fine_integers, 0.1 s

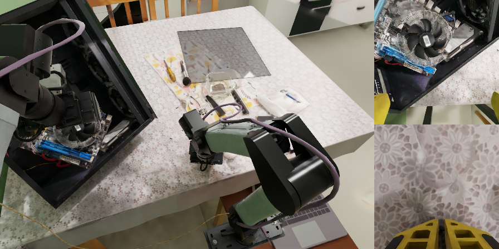R 253 -188 20, 32 -19 -93, -43 -90 4, 6. L 276 145 315, 49 -2 -87, 0 -100 2, 94. Camera -124 -5 719, 59 -18 -78, -30 -95 -1
25318,-18827,1992,28992,-6377,5434,557,27560,14510,31515,30169,18,7913,9440

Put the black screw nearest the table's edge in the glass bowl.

25999,-18663,5968,28959,-6604,6222,406,27553,14524,31525,30170,26,7918,9440
